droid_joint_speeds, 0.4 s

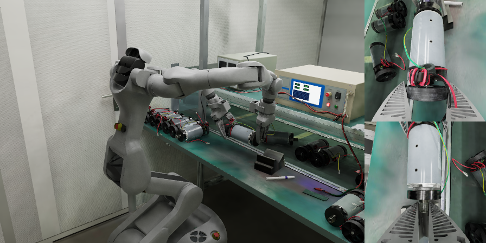R joints 48 -62 -130 -98 30 -23 60, 409 -292 137, 12 18 -98, 99 1 12, 21. L joints -5 31 81 -112 -27 67 -32, 419 -76 115, 35 -36 -86, -93 0 -37, 102. Base. Camera -915 -1226 815, 60 72 -34, 77 -64 0

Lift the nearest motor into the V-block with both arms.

[0.07, -0.21, -0.09, 0.16, -0.27, 0.42, 0.12, 0.95, 0.16, -0.50, -0.16, 0.13, -0.01, 0.48, 0.31, 0.48, 0.000, 0.000, 0.000]
